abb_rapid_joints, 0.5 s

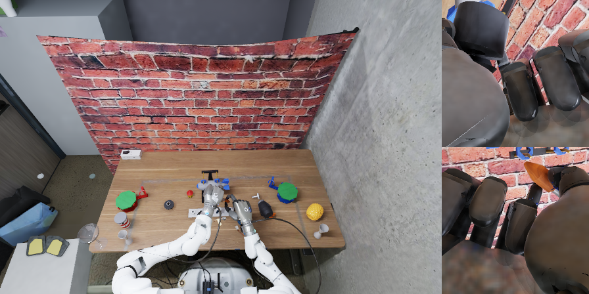R joints -71 -37 -24 -118 -39 -5 -30, 506 -71 213, 67 54 -51, -73 36 -58, 12, tips -60 -152 226, -59 -173 226, -30 -140 134, -6 -137 140, 10 -146 127. L joints 25 35 66 -134 105 32 -58, 516 -14 272, 54 21 -81, 84 -17 52, 53, tips -65 140 220, -65 207 220, -28 154 120, -7 157 116, 12 162 110. Camera -71 -41 1339, 65 0 -76, -2 -100 -1
T_ROB_R: MoveAbsJ [-71.5,-37.5,-24.5,-117.8,-39.4,-5.1,-29.6], vmax, fine, tool0;
T_ROB_R: g_MoveTo 12.4;
T_ROB_R: Set_thumb [-59.8,-151.9,225.7];
T_ROB_R: Set_index [-58.8,-173.4,225.7];
T_ROB_R: Set_middle [-29.6,-139.5,133.9];
T_ROB_R: Set_ring [-6.0,-137.1,139.5];
T_ROB_R: Set_little [9.7,-146.1,127.0];
T_ROB_L: MoveAbsJ [24.9,34.8,65.8,-134.2,104.9,32.1,-58.0], vmax, fine, tool0;
T_ROB_L: g_MoveTo 53.1;
T_ROB_L: Set_thumb [-64.6,139.9,219.9];
T_ROB_L: Set_index [-65.4,206.7,220.1];
T_ROB_L: Set_middle [-28.2,153.5,119.6];
T_ROB_L: Set_ring [-7.5,157.0,116.3];
T_ROB_L: Set_little [11.8,161.6,110.1];

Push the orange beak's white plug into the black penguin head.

T_ROB_R: MoveAbsJ [-71.0,-43.0,-19.5,-120.6,-28.9,-1.1,-19.1], vmax, fine, tool0;
T_ROB_R: g_MoveTo 0.0;
T_ROB_R: Set_index [-59.0,-174.2,226.0];
T_ROB_R: Set_middle [-29.5,-139.5,134.0];
T_ROB_R: Set_little [9.7,-146.2,127.0];
T_ROB_L: MoveAbsJ [24.9,34.7,66.1,-134.4,104.6,31.9,-58.2], vmax, fine, tool0;
T_ROB_L: g_MoveTo 8.7;
T_ROB_L: Set_thumb [-64.8,139.4,219.9];
T_ROB_L: Set_index [-65.2,206.3,220.1];
T_ROB_L: Set_middle [-28.2,153.4,119.8];
